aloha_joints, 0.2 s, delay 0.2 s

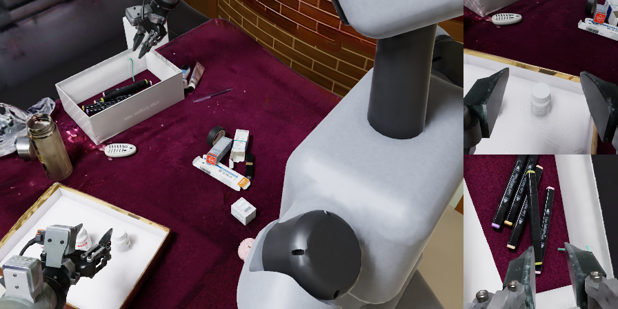R joints -127 -64 67 56 69 -10 -44, 743 -188 153, 39 29 -87, 92 -21 34, 27. L joints 113 -18 -74 -111 -57 6 55, 384 271 172, 43 -80 -41, -88 -48 0, 58. Camera -109 495 899, 41 -53 -74, -79 -61 0
[1.979, -0.317, -1.296, -1.930, -0.993, 0.100, 0.966, 0.65, -2.209, -1.121, 1.167, 0.970, 1.207, -0.170, -0.763, 0.31]

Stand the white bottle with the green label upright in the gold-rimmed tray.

done
